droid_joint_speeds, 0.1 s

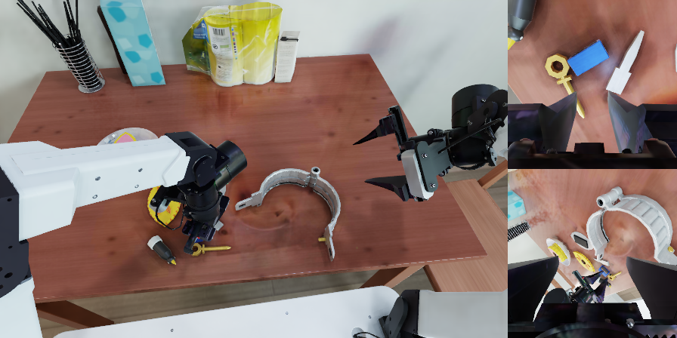R joints -24 76 60 -62 -45 -138, 278 -283 192, 41 62 -67, -70 -27 -67, 74. L joints -51 115 83 -58 -1 -114, 240 26 47, 0 1 -100, 91 -41 -1, 31. Camera -35 -37 623, 59 -6 -80, -11 -99 0

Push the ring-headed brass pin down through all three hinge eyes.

[0.00, 0.00, 0.00, 0.00, 0.00, 0.00, 0.16, -0.05, -0.11, -0.15, 0.03, 0.04, -0.60, 0.66]
